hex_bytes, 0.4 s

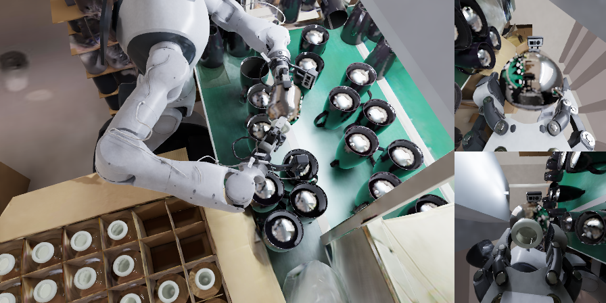R 164 741 458, 54 0 84, 0 100 0, 68. L 185 745 558, 4 0 -100, 0 -100 0, 104. Camera 1147, 0 89 45, 100 0 0

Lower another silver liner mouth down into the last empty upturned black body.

8AF7FF6258047FA7FC6EB8217DB5DC8ED78E8B678B
